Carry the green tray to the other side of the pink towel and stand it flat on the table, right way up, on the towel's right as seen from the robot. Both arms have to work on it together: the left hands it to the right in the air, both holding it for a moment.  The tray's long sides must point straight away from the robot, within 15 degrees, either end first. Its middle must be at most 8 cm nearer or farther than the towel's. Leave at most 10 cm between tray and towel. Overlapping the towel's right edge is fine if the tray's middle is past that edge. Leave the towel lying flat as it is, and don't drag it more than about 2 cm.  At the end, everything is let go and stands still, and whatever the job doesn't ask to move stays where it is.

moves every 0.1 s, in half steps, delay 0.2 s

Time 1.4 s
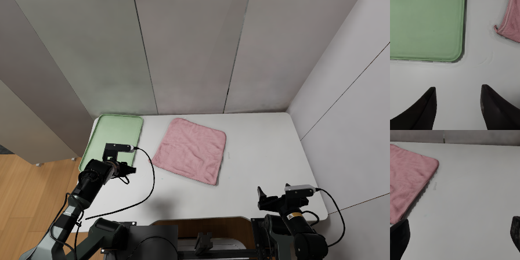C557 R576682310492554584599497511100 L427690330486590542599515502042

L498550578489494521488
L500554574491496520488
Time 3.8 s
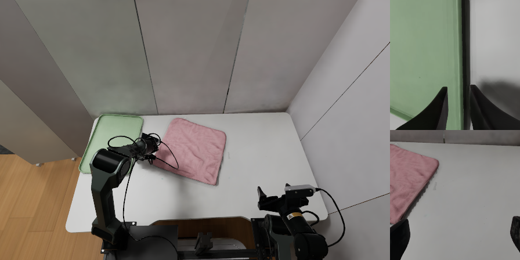C557 R576682310492554584599497511100 L428735363450584521585552493022

L504502504
L504502502
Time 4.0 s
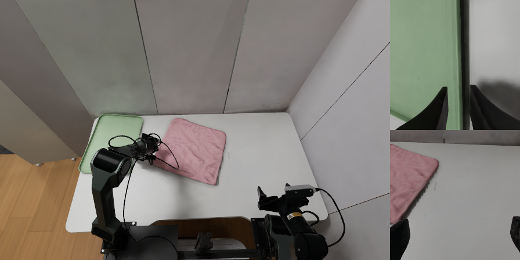C557 R576682310492554584599497511100 L428735363450584521585552493022

L504502500
hold
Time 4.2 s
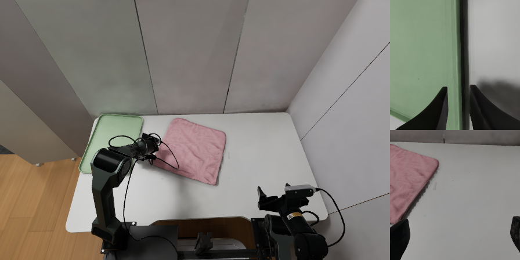C557 R576682310492554584599497511100 L428735364450584521585552493022

hold
hold
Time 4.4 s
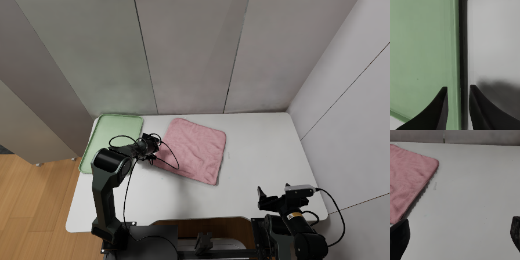C557 R576682310492554584599497511100 L429735364450584521585552494022

hold
L488516503500498502500
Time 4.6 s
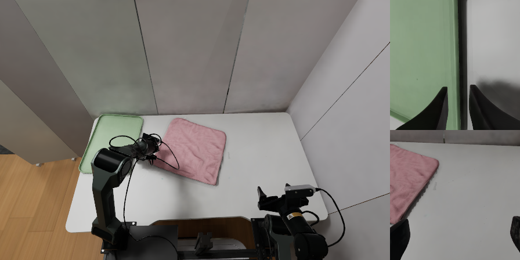C557 R576682310492554584599497511100 L429735364450584521585552494022

L478528507
L470532508
L472524505
